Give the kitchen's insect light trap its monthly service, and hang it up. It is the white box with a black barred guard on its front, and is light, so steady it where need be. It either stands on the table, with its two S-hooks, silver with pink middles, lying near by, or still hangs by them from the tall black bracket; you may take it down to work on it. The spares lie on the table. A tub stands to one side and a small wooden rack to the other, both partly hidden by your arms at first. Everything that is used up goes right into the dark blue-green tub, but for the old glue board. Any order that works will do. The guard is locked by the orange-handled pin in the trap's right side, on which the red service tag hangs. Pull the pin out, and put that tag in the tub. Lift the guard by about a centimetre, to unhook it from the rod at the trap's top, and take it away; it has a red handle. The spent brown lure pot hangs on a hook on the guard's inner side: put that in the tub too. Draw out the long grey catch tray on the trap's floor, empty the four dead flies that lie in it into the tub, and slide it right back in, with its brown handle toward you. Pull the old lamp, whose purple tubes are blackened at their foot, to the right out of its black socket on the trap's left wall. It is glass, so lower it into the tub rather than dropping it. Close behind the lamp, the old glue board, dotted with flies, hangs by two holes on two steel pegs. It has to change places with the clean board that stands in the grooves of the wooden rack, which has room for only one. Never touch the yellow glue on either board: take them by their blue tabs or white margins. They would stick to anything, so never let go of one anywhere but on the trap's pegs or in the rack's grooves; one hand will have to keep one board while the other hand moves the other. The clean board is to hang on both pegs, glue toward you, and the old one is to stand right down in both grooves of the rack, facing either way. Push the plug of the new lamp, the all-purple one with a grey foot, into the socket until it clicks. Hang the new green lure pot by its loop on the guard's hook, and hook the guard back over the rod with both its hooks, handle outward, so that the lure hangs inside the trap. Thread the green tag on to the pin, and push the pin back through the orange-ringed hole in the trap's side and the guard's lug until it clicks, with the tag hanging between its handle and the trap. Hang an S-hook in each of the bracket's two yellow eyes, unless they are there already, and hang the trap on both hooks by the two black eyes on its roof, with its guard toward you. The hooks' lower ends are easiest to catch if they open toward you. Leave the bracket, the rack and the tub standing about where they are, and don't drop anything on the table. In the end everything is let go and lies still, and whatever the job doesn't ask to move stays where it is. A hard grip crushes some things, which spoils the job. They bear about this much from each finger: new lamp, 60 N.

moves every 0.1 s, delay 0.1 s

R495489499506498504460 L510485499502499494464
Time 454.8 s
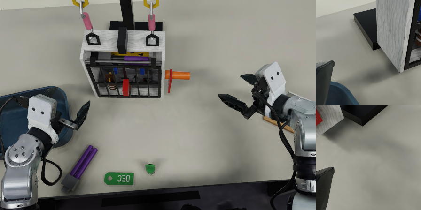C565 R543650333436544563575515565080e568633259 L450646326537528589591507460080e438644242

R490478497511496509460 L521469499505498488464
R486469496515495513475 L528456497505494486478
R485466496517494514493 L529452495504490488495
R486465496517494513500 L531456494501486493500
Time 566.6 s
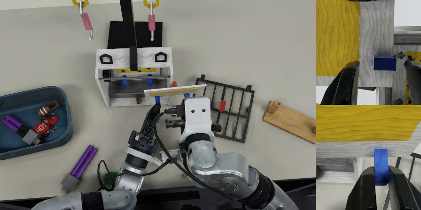C565 R517645321493539592600500507010e556642260 L501642317534469589499594533037e449644259

L501499506
L500500503
L500501502499500500463
L500500502499500500463
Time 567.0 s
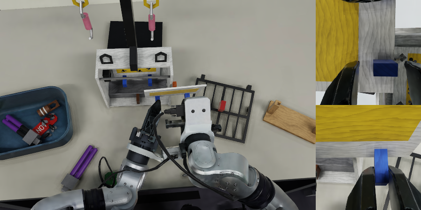C565 R517645321493539592600500507010e556642260 L501641318534469589498594533030e449643260

L500500502499499500477
L500499501500500499483
L499500501500500500483
L499500501500500500483
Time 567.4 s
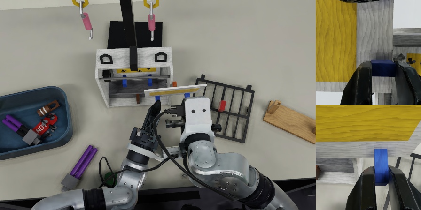C565 R517644321493539592600500507010e556642260 L501642318534470589498595532017e449643260

hold
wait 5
R500500500500499500514
R500500500500499500511
R501496492497493497514
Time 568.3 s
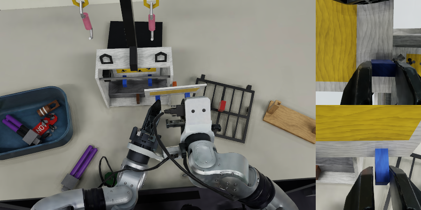C565 R517644321493539592600500508016e557641260 L501641318534470589499595532017e449643260

R504492484495488494507
R508490476494485493500
R511490472495486494500
R505493480496494497500 L485500499498499498490
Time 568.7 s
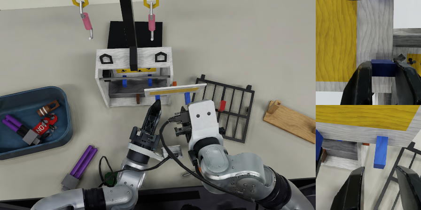C565 R519643316483544588597495522026e561638260 L501641318534470589499595532017e449643260

R496494491498501500500 L470499498496497496490
R490496498498505502500 L461497497495497495490
R493499499498504501500 L476495497497499495490
R499501500498502500500 L476494497495499495490
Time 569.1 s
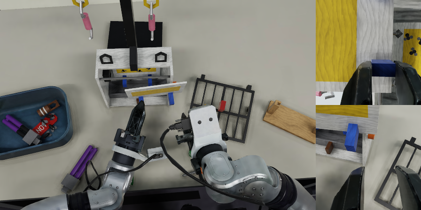C565 R517640312482546587597495523026e562637261 L491642318529473592499596528017e442641257

R501501500 L470494497493499494490
R501501501 L461493497491498494490
R502500501e507492503 L475494498494499494490
R490500509501504501500e492496514 L476493498494500495490
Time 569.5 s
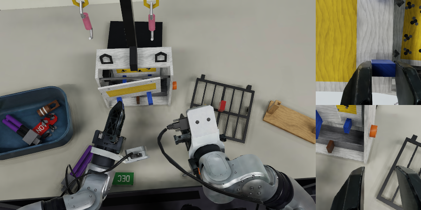C565 R517640312483548586597495522026e561637263 L479640317526479594503598521017e433636252

R479500517501507501500 L470494497494501496490
R471502522501508502500 L461494497493501497490
R483504515500506500500 L477494498495502496490
R489511514505505500500 L476495498497503497490
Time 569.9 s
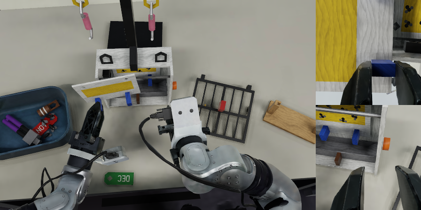C565 R509640317486547587599498517026e554637268 L468639316525486596506599513017e426628246

R488516515510504501500 L470498497497504500490
R484519518514503501500 L458500497496504502490
R490511513511502500500 L473499498498503500490
R491513510511502501500 L472501498499504501490
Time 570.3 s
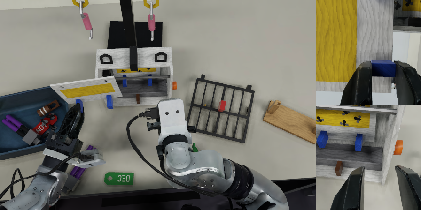C565 R505647321491539592599497511026e549641266 L458638315531489595505599509017e422618242

R489517509512502502500 L467504497500505504490
R488522511514503502500 L456506496500505507490
R491512508512502501500 L469505497500504504490
R489514509512503502500 L483504497500502502490
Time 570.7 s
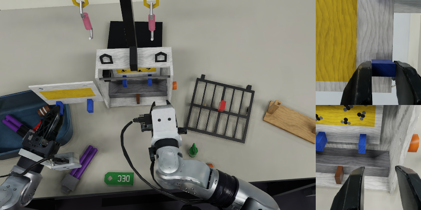C565 R502654325494527596600497507026e546645262 L447639314536490593502600510017e421613241

R487517510512503503500 L493502499
R486520510512504502500 L496501500
R491513508510502501500 L496501500
R494507509507501500500 L496500500
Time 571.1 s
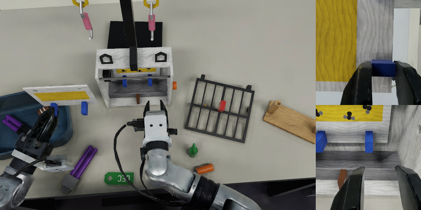C565 R499661328498516599600499502026e539647260 L445639313538490592502599510017e421613241

R496501512505500500500 L496500500
R495499513503499501500 L496500500
R496498511 L497500500
R495498509 L498501499
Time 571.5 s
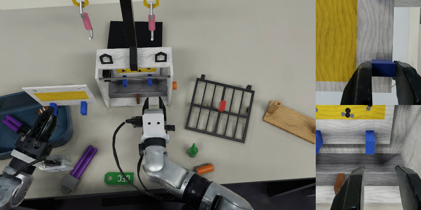C565 R499663332499512599600499501026e535647261 L444639313538490592501599510017e421613241

R495498508
R495498508
R495499508502499501500
R494498506
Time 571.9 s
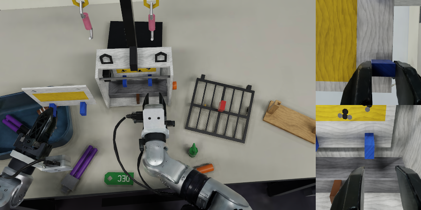C565 R499664335499511599600499501026e533646263 L444640313538491592501600510017e420613241

R495497503
R495496501
R494495500
R494495500
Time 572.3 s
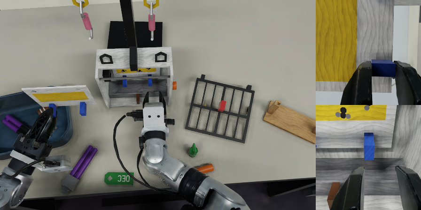C565 R499665337500511599600499500026e532645263 L444640313538491592501600510017e420613241

R493494500
R494495500
R496497499
R498498499
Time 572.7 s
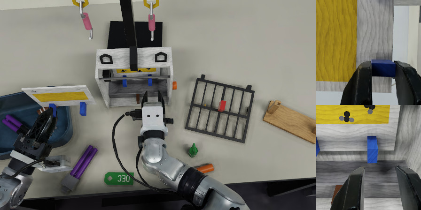C565 R498664337499510599600500501026e532645264 L444640313538491592501600510017e420613241

R498499499
hold
hold
hold
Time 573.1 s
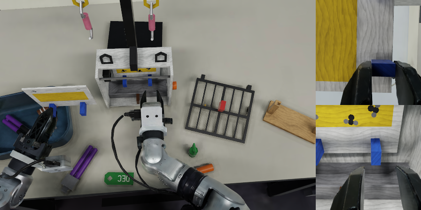C565 R497663337498510600600500502026e531645264 L444640313538491592501600510017e420613241

R499502507
R498502513
R500502516
R503504514
R503504511
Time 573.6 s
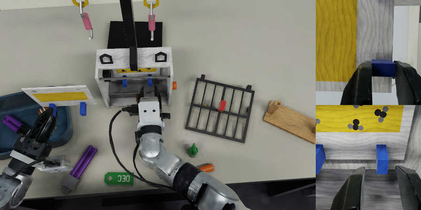C565 R496663340497509600600499503026e528643266 L444640313538491592501600510017e420613241

R502503508499501502500
R502502507
R502502508
R502502509
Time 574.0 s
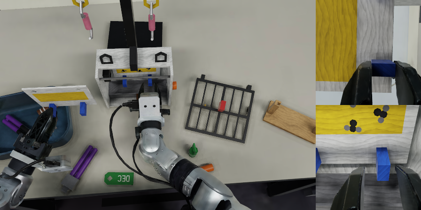C565 R495664343498509600600501502026e525642267 L444640313538491592501600510017e420613241

R503502508
R503502505
R503501502
R502500501500501500475
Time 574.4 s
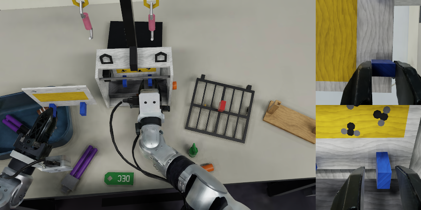C565 R496664345498509600600501502026e522640269 L444640313538491592501600510017e420613241

R501499501500501500475
R502501501500501500488
R500501501500500500492
R500500500500500500492
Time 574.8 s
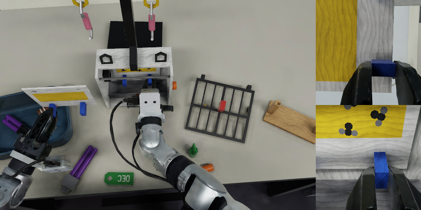C565 R496664346499509600600501501010e522639269 L444640313538491592501600510017e420613241

R500500500500500500492
hold
hold
hold
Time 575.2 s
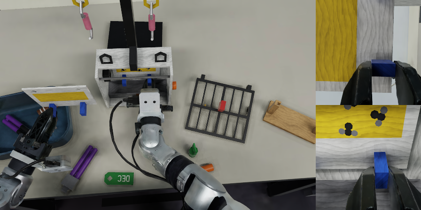C565 R496664346499509600600501501010e522639269 L444640313538491592501600510017e420613241

hold
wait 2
R501498499
R501495499
R499495494
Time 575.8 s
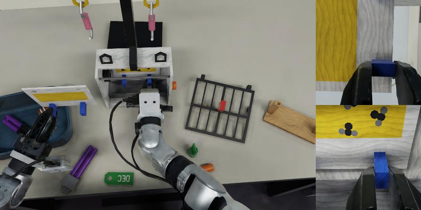C565 R496664345499510600600502501010e522640269 L444640313538491592501600510017e420613241

R500496492
R500496490
R500496490
R501495489
